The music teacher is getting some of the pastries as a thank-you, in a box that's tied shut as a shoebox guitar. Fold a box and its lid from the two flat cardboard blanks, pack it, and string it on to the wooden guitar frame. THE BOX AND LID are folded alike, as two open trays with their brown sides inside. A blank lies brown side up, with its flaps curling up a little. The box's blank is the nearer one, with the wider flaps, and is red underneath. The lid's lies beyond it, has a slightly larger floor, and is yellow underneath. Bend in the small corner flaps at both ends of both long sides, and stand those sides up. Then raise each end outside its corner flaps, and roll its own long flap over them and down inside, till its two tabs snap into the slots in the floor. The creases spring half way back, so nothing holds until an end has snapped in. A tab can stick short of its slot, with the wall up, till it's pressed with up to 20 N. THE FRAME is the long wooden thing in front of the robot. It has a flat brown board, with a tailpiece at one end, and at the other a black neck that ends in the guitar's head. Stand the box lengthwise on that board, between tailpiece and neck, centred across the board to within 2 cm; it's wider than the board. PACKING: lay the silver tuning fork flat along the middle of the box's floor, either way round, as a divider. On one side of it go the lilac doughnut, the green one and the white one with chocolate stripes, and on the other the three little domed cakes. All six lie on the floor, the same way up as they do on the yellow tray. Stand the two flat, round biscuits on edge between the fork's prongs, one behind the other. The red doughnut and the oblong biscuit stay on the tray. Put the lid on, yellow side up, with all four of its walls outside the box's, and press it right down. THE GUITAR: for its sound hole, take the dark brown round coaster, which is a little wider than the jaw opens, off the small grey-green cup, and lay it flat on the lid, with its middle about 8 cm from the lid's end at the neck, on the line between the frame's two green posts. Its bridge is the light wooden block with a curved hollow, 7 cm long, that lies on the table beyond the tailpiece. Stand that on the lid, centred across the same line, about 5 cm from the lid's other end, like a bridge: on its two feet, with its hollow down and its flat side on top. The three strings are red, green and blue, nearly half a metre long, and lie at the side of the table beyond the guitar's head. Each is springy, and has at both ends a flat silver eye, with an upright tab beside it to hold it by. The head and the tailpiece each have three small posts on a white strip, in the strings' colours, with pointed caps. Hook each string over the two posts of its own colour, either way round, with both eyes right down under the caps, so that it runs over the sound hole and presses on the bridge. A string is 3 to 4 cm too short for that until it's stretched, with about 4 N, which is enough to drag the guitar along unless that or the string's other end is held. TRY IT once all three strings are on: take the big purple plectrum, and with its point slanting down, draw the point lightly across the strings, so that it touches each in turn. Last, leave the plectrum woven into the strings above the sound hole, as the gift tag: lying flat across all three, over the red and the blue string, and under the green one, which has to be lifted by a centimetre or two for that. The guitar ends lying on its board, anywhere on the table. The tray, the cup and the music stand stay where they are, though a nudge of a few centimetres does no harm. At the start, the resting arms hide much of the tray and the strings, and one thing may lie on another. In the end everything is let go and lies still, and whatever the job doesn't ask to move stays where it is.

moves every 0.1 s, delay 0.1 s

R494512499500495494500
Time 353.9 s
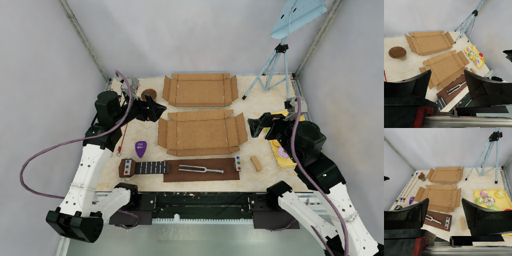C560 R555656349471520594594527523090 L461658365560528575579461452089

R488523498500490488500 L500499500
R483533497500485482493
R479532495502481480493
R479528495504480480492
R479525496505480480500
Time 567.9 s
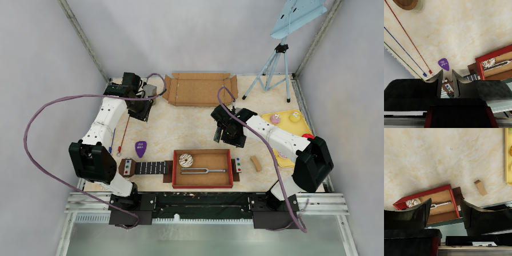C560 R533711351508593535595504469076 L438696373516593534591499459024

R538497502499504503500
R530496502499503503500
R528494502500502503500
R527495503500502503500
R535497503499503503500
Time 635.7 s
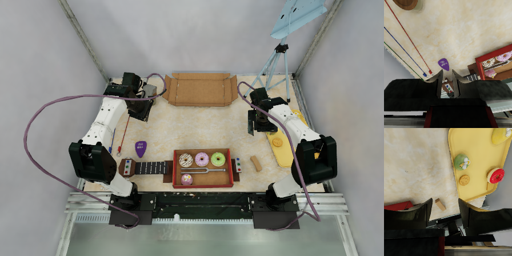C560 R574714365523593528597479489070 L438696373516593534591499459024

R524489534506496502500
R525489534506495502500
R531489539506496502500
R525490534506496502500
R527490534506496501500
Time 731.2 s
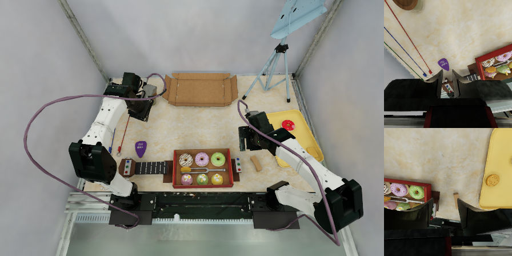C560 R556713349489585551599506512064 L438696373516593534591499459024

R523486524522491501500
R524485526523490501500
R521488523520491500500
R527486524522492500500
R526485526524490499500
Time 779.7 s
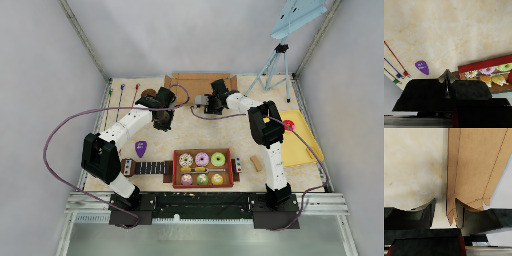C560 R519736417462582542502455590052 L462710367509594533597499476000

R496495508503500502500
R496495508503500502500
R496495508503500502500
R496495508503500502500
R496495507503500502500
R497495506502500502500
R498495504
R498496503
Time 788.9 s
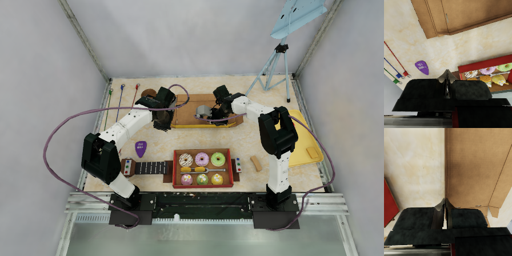C560 R521731383457590509500490599003 L462710367509594533597499476000

R498497451491500501498
R498497452493500501498
R497498456495500501498
R496498464496500501498
R497498473497501501498
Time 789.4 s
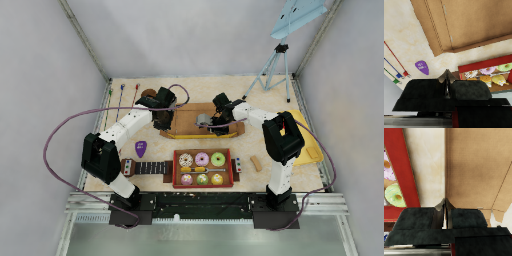C560 R521732370457590502499497600003 L462710367509594533597499476000

R498498477497501501498
R498498478
R498499477
R498499476497501500498
R499499476
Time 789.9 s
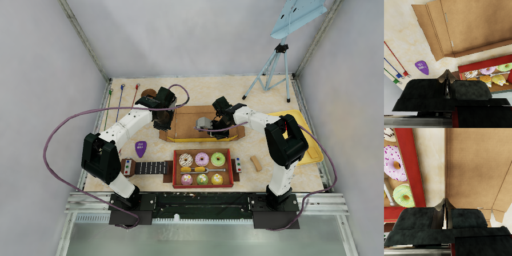C560 R521732366457590502499497600003 L462710367509594533597499476000

R499500476497501500498
R500499479
R500499482
R500499485
R500500485
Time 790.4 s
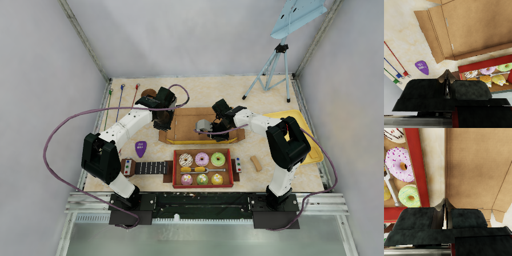C560 R520732363457590502499497600003 L462710367509594533597499476000

R500499485
R500499485
R500499485
R500499485
R500499485
R500499488
R501499493
R501499497
R501499498
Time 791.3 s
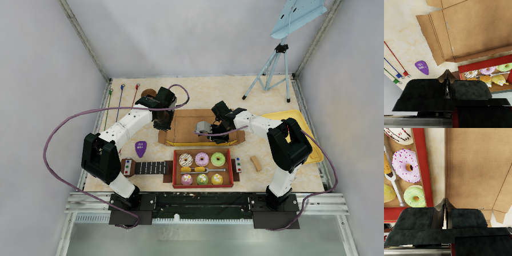C560 R520732360457590501500499600003 L462710367509594533597499476000

R501499498
R501499498
R501499498
R501499498
hold
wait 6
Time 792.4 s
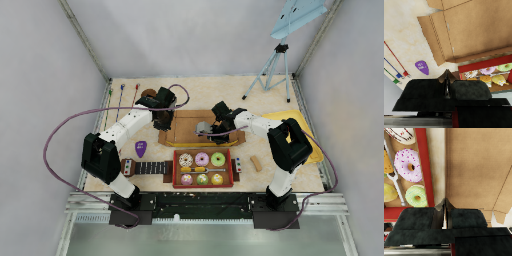C560 R520732359457590500500500600003 L462710367509594533597499476000

R500499502
R500499502
R500499502 L501511490
R500499502 L502522480
R500499502 L502528474
R500499502 L503526476502500498500
R500500503 L504522485506499496500
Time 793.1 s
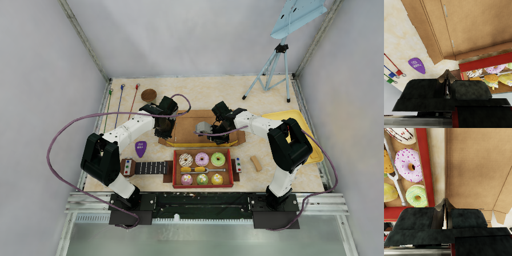C560 R520732359457590500500500600003 L461720359507596527596501474000

R499500503 L505521495507498496500
R499500503 L505521502506498497500
R499500503 L506519509506498497500
R499500503 L505521511506498497500
R499500503 L502517517504498498500
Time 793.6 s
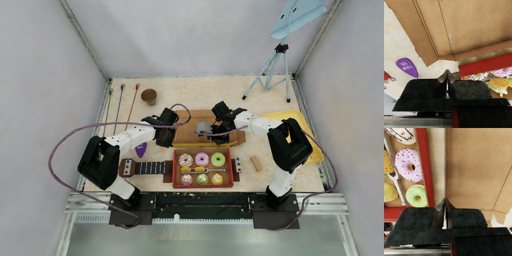C560 R520732359457590500500500600003 L462729355509595530596499474000

R499500503 L501511524
R500500503 L506502532503499499500
R500500502 L511495537503499498500
R500500502 L508476529504500498500
R500500502 L502462516504500498500
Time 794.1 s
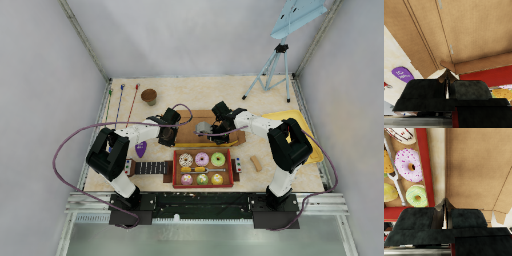C560 R520732359457590500500500600003 L464735360508595530597500475000

R500500502 L493451503503500499500
R500500502 L491458498
R500500502 L493466505502499499514
R500500502 L496477513501498500509
R500500500500499500514 L499485518500497500513
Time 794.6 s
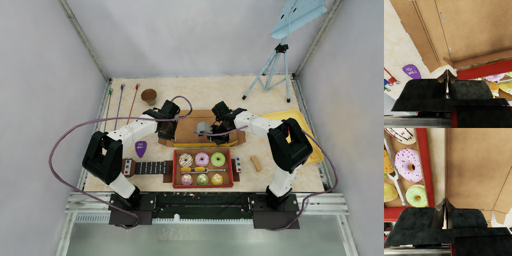C560 R520732359457590500500500600003 L464724363510594533597499475006

R500500498500499500508 L501489522500496500500
R499499496501499500515 L501493523500495500510
R498499496502500501506 L500494522500494500508
R500489493502500501519 L500493523500494500512
R501479491502500501514 L501492525501493500508
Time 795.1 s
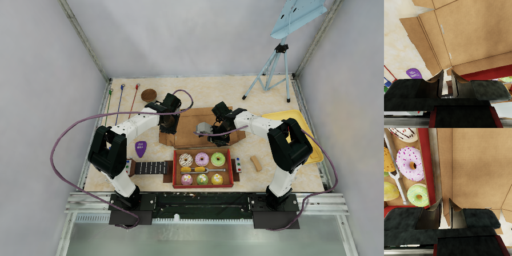C560 R521732357458591498500502600019 L466722370509594534597499478021

R502466494502500501514 L501492525501493500511
R504458496502500501506 L500492525501493500507
R502465515502500502507 L499492522500493500511
R500474532502500504500 L498492521500493501508
R500484540501500504500 L497493518500494501505
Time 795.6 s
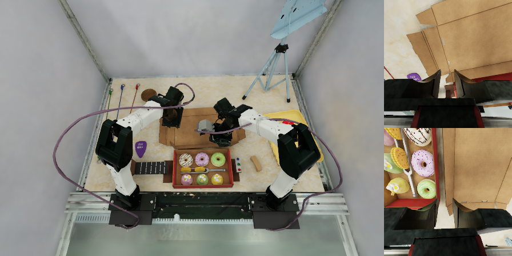C560 R522721356457590499499500600037 L469721379508593535598498482037

R500497544500500504500 L498494516500494501509
R498505543499498504500 L499495514500494501508
R496505545499498505500 L500495515501493500506
R494502534500498505500 L499495512501494500500
R494501535501498506506 L501496509501495500507
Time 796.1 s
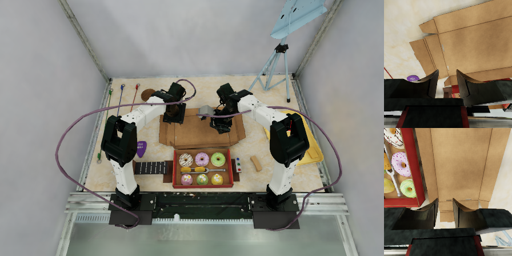C560 R522719373454589500501500600038 L470721383506593535599499487048

R495501536500498506506 L504496507501495500507
R494501546501498507505 L507497507501495500505
R494503535500498506500 L505497506501495501500
R497507533500498505500 L506497505501496501506
R497508534499498506500 L509497503501496501506
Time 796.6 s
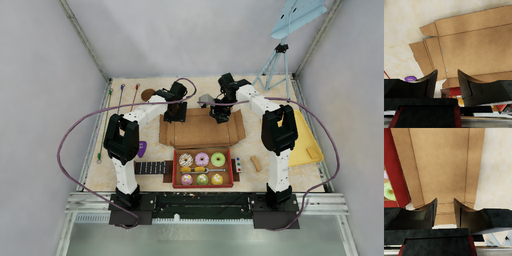C560 R522720388450586501501500600044 L471721385505593536600498491055

R495508544500498507500 L511497503501496500500
R495508533500498506500 L508497503501496500500
R499511530499499505506 L507497503501496500506
R499511527499499505506 L507497504501496500506
R497509532500499506500 L508497505501497500500
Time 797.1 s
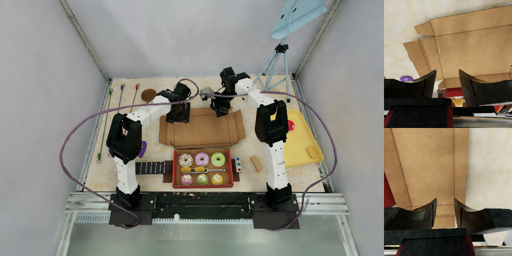C560 R522723400446584500501500600047 L475722385504593536600498494063

R496512528500498505500 L508497504501497500500
R498511520499499504500 L506497504501497501500
R499507512499499503500 L507497503501496501506
R498504505499499503500 L509497504501496501506
R497501503500499503500 L510498503501496500505
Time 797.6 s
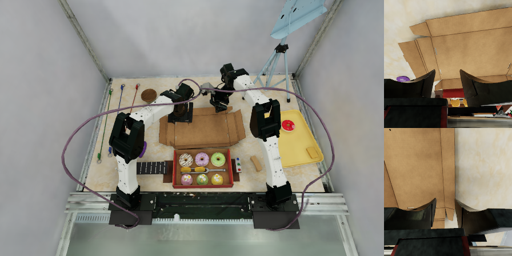C560 R521726409444583500500500600049 L478723385503593536600498496068

R497501503500499503500 L507497503501497500500
R497502504500499503500 L506497503501497500506
R498502504501499503500 L507496504501496501506
R498502505501499503500 L508497505502496501500
R498503505 L509498504501496501500
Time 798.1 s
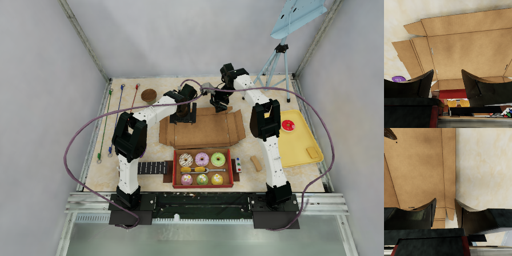C560 R521725408444583500500501600049 L481724385503593536600498498076

R498503505 L505497503501497501500
R498503505 L502496504
R498503505 L500495504
R498503505 L499494504
R498502505 L499494503
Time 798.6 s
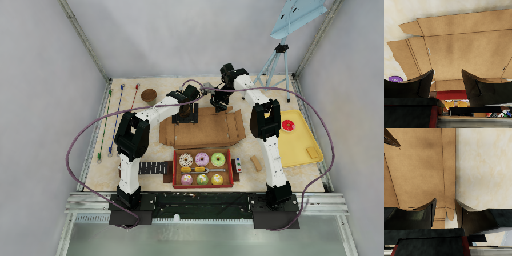C560 R521725408444583500500500600049 L483725385502593536600498499076

R498503505 L500494503
R498503505 L500494503
R498503505 L500494503
R498503505 L500494503
R498503505 L500494503
